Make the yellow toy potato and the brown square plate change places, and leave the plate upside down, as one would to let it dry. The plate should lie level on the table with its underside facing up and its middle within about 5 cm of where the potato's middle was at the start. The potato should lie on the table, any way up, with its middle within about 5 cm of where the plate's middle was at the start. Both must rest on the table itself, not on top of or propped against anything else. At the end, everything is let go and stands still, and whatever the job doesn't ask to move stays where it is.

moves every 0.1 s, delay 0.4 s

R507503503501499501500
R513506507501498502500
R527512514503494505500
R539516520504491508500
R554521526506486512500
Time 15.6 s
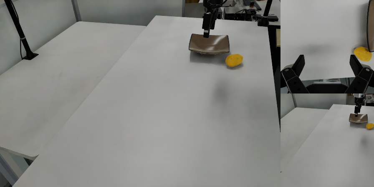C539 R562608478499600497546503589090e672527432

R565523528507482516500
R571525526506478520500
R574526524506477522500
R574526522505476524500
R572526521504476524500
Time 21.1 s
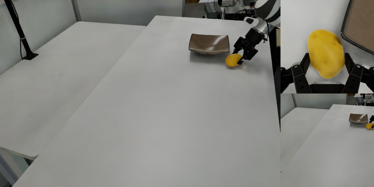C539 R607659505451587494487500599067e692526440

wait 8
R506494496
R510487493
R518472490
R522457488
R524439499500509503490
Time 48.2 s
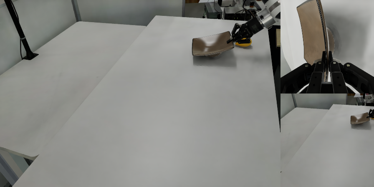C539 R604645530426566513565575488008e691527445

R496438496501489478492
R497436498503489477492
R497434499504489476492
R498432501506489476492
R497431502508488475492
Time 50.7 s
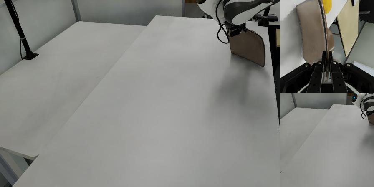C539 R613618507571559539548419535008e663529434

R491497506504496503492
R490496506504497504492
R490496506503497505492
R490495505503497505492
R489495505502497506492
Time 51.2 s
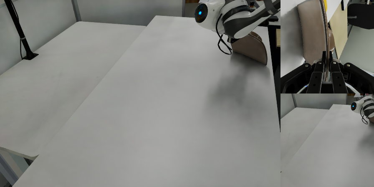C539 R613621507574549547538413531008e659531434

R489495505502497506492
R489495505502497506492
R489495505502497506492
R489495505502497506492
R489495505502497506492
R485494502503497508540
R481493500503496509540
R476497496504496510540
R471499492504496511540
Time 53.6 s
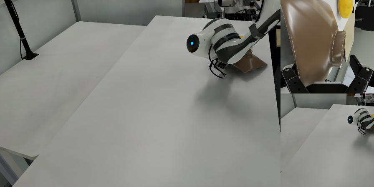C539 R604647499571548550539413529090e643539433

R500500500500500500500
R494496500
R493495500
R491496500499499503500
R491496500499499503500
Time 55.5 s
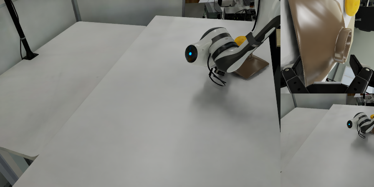C539 R602653494572547551536412530089e639542432

R497416524485492523500
R518432545481491527500
R532454558478489530500
R542473565477488532500
R544483564476487532500
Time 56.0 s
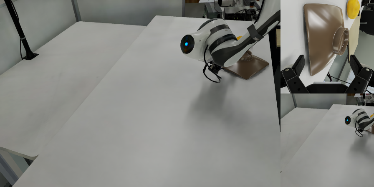C539 R592645488567554551541416535089e642540430

R541486561476486532500
R536485560476486531500
R532483562478486530500e544495503
R529482566480486529500e524499507
R528484571483487526500
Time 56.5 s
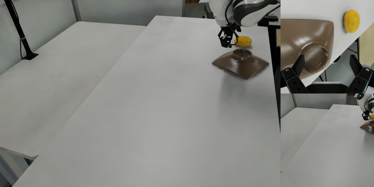C539 R608633515544582536558444559089e671527436

R527485577485488523500
R518496572490490518500
R510508566494491514500
R498516549499492508500
R491517537502494504500
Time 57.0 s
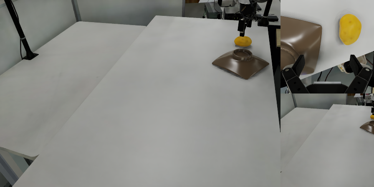C539 R628635535513599507562486577089e683526440

R486508529505495503500
R484497525506496504500
R485486523507496505500
R485478522507496505500
R486475521507497505500
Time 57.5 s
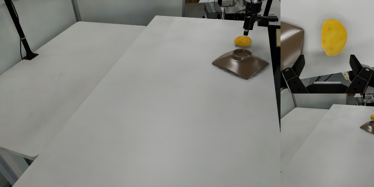C539 R636645549501600493559505580089e672530449

R486474520507497505500
R486475519507497505500
R487476519507497505500
R488478515506498505500
R492484508504498504500
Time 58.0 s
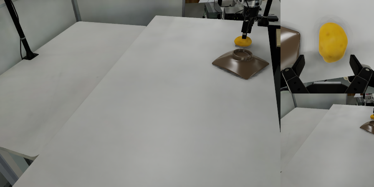C539 R636649550502600493558504581089e668532451

R496491502502499503500
R499496498
R500500497
R501503497
R500504496
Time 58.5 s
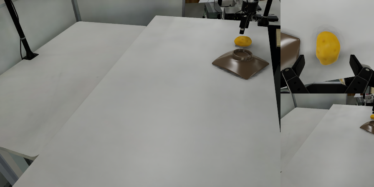C539 R633644555499600499557502582089e668532451

R500504497
R500502498
hold
hold
hold
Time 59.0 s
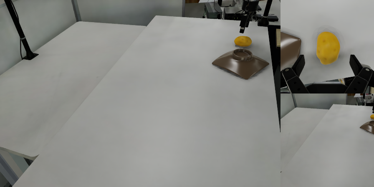C539 R633643555497600499556502583089e669531450

hold
R502505500
R503511500500499499500
R505523500500499498500
R507533501500498497500
R506538503500499497500
R504539504500499497500
R502533505500499497500
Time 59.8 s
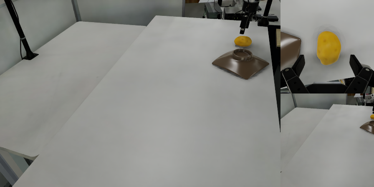C539 R633644554497600499556502583089e669531450

R501528506
R500520506
R501515506
R501510505
R501507505
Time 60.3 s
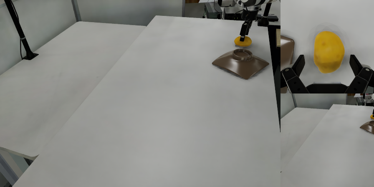C539 R634654553499600499555501583089e665533452

R501506505
R501506505
R501506505
R501505504
R500503504
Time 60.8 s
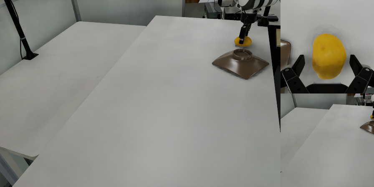C539 R634658554500600500555500584089e663534453

R499501504
R498499503
R499499502
hold
hold
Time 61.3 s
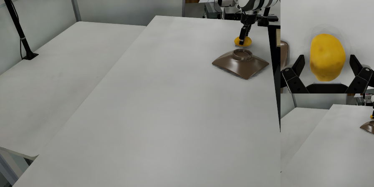C539 R635660554500600499555500584089e663535454

hold
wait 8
R500499499500500500460
R500499500500500500460
R500499500500500500460
R500499500500500500460
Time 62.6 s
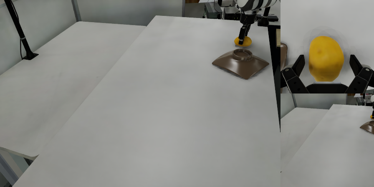C539 R635660555501600500555500584089e662536455

R500500499500500500460
R500500499500500500460
R500500499500500500460
R500500499500500500460
hold
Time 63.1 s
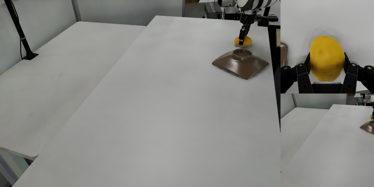C539 R635659555501600499555500584061e662535455

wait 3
R500493499
R500487499
R498473499
R495461499
R482452495
R469449491
R449460485
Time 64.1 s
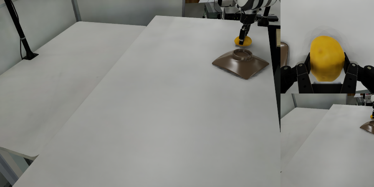C539 R634658555500600499555501584061e663535454

R435474481502502498490
R426488480502502497490
R423497480502502496490
R423503483502501495490
R423508487502502495490
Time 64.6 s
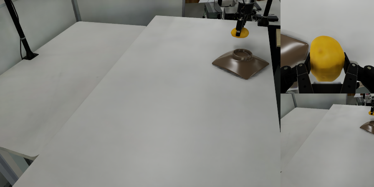C539 R623644552497600498554503584061e666532450

R434520492502502496490
R444531495501502496490
R462539500501503497490
R475542505501503498490
R485536508502503499490
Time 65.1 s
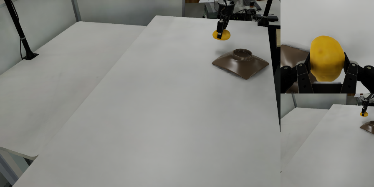C539 R597641542497600499553503585061e660534448

R489530509502503500490
R491521509502502500490
R492515509
R493511509
R493508508502501501490
